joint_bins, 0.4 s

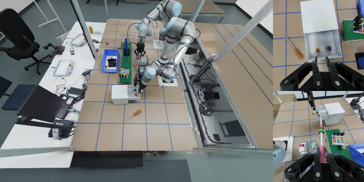R joints 132 -67 86 -133 -72 -36, 397 284 265, 7 50 -87, 99 -14 0, 21. L joints -31 -88 -120 -56 78 61, 396 669 186, 22 0 -97, -6 -100 -1, 35. Camera 461 1142 1032, -4 -49 -87, -100 0 5

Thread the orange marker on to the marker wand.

128 128 128 128 128 128 1 122 121 137 123 136 124 102
